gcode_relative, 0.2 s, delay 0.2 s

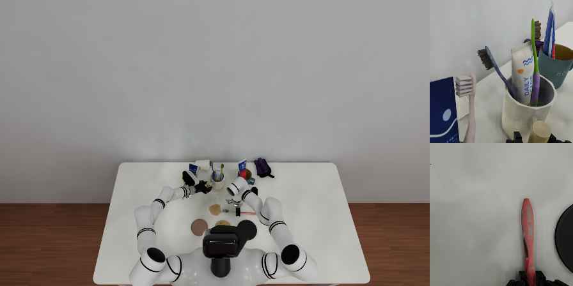R 361 -122 16, -2 -11 -99, -99 12 0, 14. L 502 51 76, 46 -58 -67, -78 -63 0, 37. Camera -162 41 1469, 57 -2 -82, -3 -100 1

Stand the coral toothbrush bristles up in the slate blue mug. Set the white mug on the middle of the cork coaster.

T1 G91 G1 X0.1 Y-1.3 Z10.3 A-0.3 B0.1 C0.0 S0.0
T2 G91 G1 X0.2 Y0.3 Z0.2 A0.0 B0.0 C0.0 S0.0
